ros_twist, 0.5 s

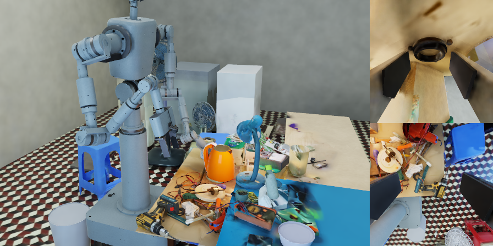R 383 -407 393, 25 2 -97, -2 -100 -3, 88. L 414 308 20, 36 57 -74, -84 54 1, 58. Camera 913 -1675 1017, -32 88 -34, 94 34 0

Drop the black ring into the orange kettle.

right_twist: {linear: {x: 0.000, y: 0.000, z: 0.000}, angular: {x: 0.00, y: 0.00, z: 0.00}}
right_gripper: {position: 0.088}
left_twist: {linear: {x: 0.000, y: 0.001, z: -0.002}, angular: {x: 0.01, y: 0.01, z: -0.01}}
left_gripper: {position: 0.051}
